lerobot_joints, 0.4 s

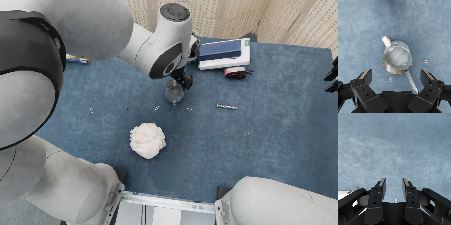R joints -8 -23 -14 -147 -6 124 28, 373 -410 269, -1 1 -100, -100 3 1, 30. L joints -18 2 -9 -150 1 152 -48, 385 49 116, 0 0 -100, -43 -90 0, 85. Camera -1 -1 815, 36 6 -93, 16 -99 0
{"right_j1.pos": -8.4, "right_j2.pos": -22.8, "right_j3.pos": -14.5, "right_j4.pos": -146.9, "right_j5.pos": -6.4, "right_j6.pos": 124.3, "right_j7.pos": 28.3, "right_grip.pos": 35, "left_j1.pos": -18.1, "left_j2.pos": 2.1, "left_j3.pos": -9.0, "left_j4.pos": -149.9, "left_j5.pos": 1.2, "left_j6.pos": 151.6, "left_j7.pos": -48.0, "left_grip.pos": 100}

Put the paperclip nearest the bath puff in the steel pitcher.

{"right_j1.pos": -8.4, "right_j2.pos": -22.8, "right_j3.pos": -14.5, "right_j4.pos": -146.9, "right_j5.pos": -6.4, "right_j6.pos": 124.3, "right_j7.pos": 28.3, "right_grip.pos": 35, "left_j1.pos": -17.3, "left_j2.pos": -0.7, "left_j3.pos": -8.9, "left_j4.pos": -159.0, "left_j5.pos": -0.5, "left_j6.pos": 158.2, "left_j7.pos": -27.7, "left_grip.pos": 47}
